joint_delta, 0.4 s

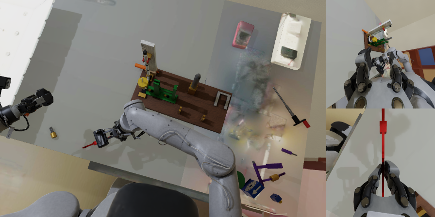R joints 0 -102 -11 -64 -15 -48 44, 277 233 46, -33 41 -85, 79 61 -1, 6. L joints -138 -37 161 -107 -79 -46 -43, 336 438 302, 74 -63 -23, -15 -49 86, 47. Camera 242 4 1031, 21 6 -98, 26 -97 0

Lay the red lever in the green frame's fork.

R536571530390604686562494 L469506512500511517495499
